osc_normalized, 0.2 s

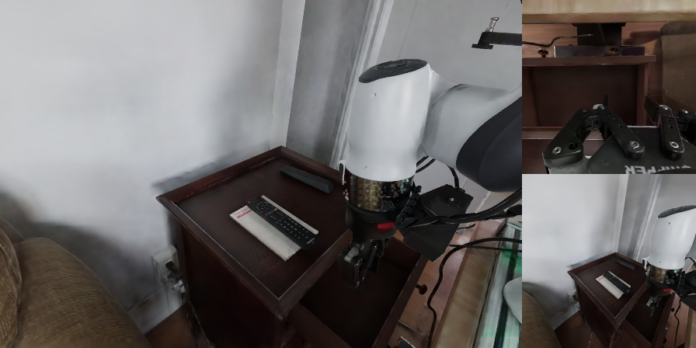R 239 120 302, -17 -6 -98, 0 100 -6, 58. Camera 181 465 675, 59 -62 -52, -70 -72 7

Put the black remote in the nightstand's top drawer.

[0.168, -0.019, -0.013, 0.032, -0.027, -0.007, -0.48]
